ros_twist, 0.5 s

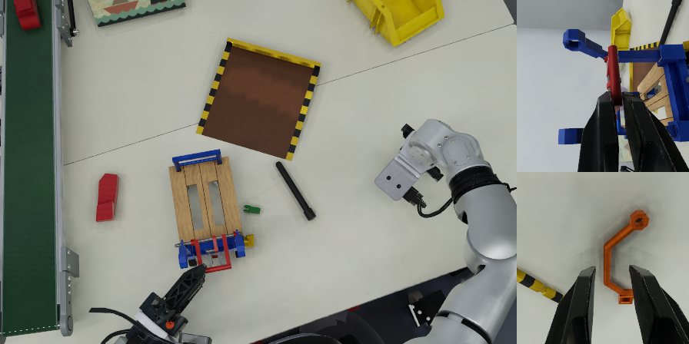R 316 -330 29, 12 -15 -98, 88 47 3, 25. L 237 69 132, 54 -84 -1, -2 0 -100, 7. Camera 78 37 947, 32 -11 -94, -33 -94 0

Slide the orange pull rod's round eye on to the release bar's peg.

right_twist: {linear: {x: 0.002, y: 0.000, z: -0.020}, angular: {x: 0.01, y: 0.01, z: 0.00}}
right_gripper: {position: 0.000}
left_twist: {linear: {x: 0.000, y: 0.000, z: 0.000}, angular: {x: 0.00, y: 0.00, z: 0.00}}
left_gripper: {position: 0.000}
